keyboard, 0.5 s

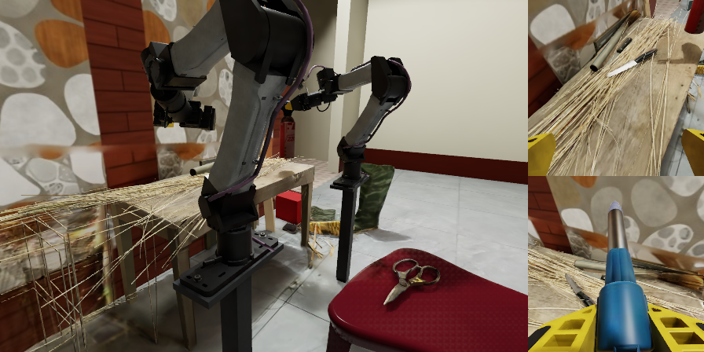R 102 15 1185, -94 27 19, 20 2 98, 30. L -200 56 756, 1 45 90, 100 6 -4, 94. Camera 288, 0 25 97, 100 0 0

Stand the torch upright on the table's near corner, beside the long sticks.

R> d43 r2 w33 e7 x30 L> a8 r10 s16 k3 q2
